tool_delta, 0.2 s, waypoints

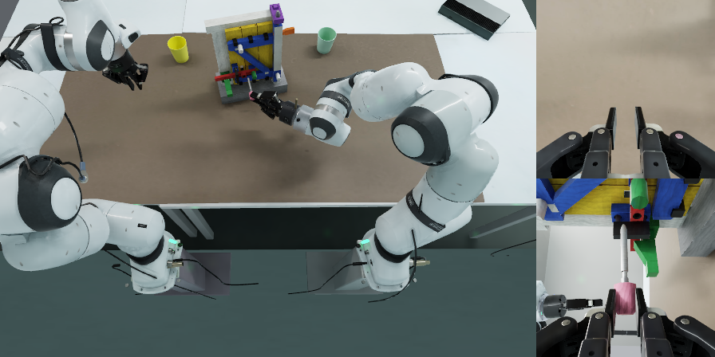R -49 888 698, -88 -1 48, 0 100 2, 20. L -426 799 674, -1 100 9, 100 0 8, 22. Camera 1034, 0 92 40, 100 0 0

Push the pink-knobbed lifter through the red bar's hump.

R501510512498499502480 L500500500500500500501
